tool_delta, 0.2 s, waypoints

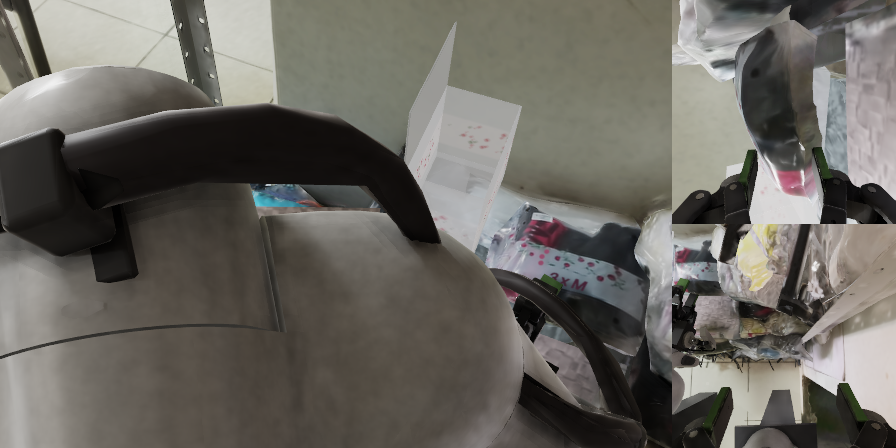R 372 450 159, 19 88 44, 92 0 -38, 90. L 226 746 461, 54 30 78, -17 95 -25, 52. Camera 1099, 0 79 61, 100 0 0

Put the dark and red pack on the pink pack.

R500500500500500500501 L502506472500497500460
